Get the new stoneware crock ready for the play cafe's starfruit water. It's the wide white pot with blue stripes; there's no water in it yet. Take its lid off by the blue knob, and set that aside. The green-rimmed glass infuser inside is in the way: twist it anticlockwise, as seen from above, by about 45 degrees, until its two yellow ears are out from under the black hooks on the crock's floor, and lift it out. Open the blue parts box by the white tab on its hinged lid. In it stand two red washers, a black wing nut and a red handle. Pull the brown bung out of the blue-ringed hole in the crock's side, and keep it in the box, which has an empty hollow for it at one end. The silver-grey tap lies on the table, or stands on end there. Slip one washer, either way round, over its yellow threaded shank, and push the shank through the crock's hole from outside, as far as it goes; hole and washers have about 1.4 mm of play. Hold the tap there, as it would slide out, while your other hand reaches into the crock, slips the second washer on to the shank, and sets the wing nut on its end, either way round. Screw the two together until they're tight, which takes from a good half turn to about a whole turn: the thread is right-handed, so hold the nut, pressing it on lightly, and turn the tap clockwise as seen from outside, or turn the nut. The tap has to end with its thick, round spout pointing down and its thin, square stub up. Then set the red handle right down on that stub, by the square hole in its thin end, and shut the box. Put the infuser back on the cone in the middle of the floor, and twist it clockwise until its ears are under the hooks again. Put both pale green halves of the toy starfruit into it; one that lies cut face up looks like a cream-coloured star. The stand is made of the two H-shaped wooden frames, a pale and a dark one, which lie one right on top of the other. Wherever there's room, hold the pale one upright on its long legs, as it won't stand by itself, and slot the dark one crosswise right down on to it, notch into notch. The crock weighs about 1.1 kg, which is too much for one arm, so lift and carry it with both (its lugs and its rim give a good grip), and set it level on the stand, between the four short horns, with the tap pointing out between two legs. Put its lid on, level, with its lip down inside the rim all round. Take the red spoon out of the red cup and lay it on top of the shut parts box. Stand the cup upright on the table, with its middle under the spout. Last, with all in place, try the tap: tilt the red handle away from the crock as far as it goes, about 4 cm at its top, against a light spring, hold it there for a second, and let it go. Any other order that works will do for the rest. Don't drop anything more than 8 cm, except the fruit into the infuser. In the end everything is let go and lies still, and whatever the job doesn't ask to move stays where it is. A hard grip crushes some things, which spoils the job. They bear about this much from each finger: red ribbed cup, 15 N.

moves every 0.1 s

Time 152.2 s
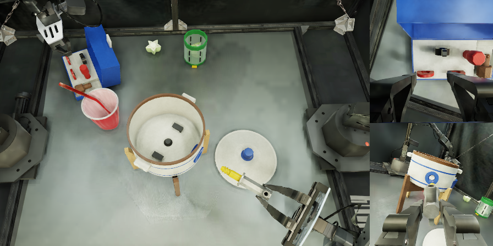C564 R537660291415503552550474583022 L409681401519598506460502592043

L490515500499499504500
L490515499499499504500
L490515499499500503500
L490515499499499503500
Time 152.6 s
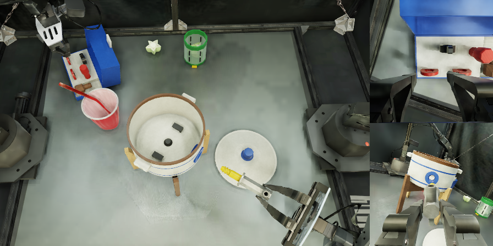C564 R537660291415503552550474583022 L407683402517598508460499592043

L490515500499499503500
L491514499499499503500
L493512497498500503500
L495511496498500502500
